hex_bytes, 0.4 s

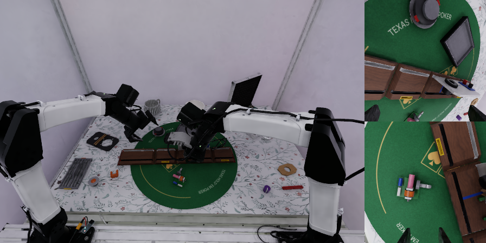R 25 526 406, -29 95 12, 25 -4 97, 31. L -150 518 543, 47 83 28, 71 -55 44, 94. Camera 655, 0 65 76, 100 0 0

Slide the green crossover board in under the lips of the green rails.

8556828E86377E0861AD6800800800800800800001
